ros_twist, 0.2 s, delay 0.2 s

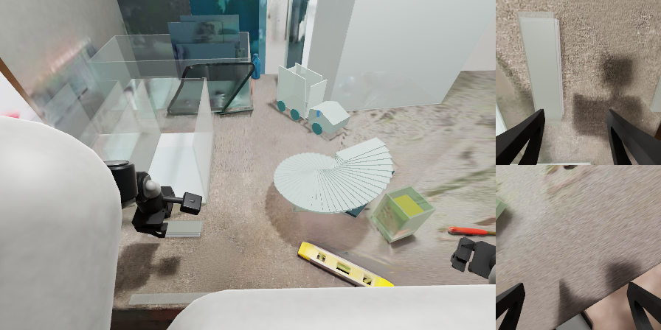R 270 -439 98, 35 -23 -91, -54 -84 0, 89. L 390 277 110, 0 0 -100, -100 2 0, 55. Base. Camera 65 58 650, 70 1 -71, -1 -100 -2

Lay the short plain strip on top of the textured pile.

finished: true
